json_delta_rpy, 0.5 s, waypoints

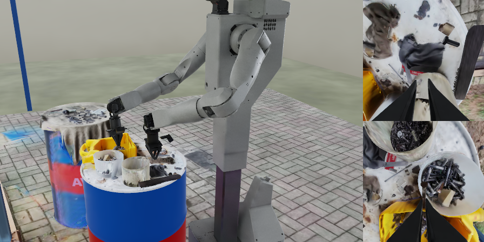R 663 -11 131, -2 31 -95, 99 11 1, 6. L 500 127 104, -6 -9 -99, -8 99 -8, 21. Base. Camera 883 1726 900, -30 -89 -34, -95 32 0

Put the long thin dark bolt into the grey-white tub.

{"right": {"position": {"x": 46.0, "y": 30.8, "z": -24.2}, "rotation": {"roll": 4.1, "pitch": 0.3, "yaw": -13.5}, "grip": 0.00}, "left": {"position": {"x": 1.7, "y": -44.4, "z": 1.4}, "rotation": {"roll": 0.9, "pitch": -2.3, "yaw": -0.7}, "grip": 0.25}}
